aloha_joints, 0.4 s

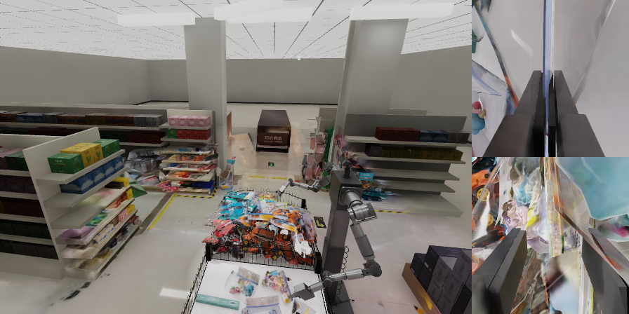R joints 118 -57 -70 -48 78 83 -28, 561 -513 198, 57 65 -50, 7 -64 -77, 29. L joints -65 -60 92 -92 -18 12 61, 461 652 53, 80 0 -60, -57 -29 -77, 1. Camera 668 1935 1596, 14 -93 -34, -99 -15 0
[-1.130, -1.053, 1.598, -1.598, -0.309, 0.212, 1.069, 0.01, 2.057, -1.003, -1.230, -0.834, 1.354, 1.449, -0.488, 0.37]

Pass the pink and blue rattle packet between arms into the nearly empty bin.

[-1.139, -1.057, 1.607, -1.576, -0.308, 0.198, 1.072, 0.00, 2.074, -1.007, -1.236, -0.816, 1.348, 1.445, -0.494, 0.27]
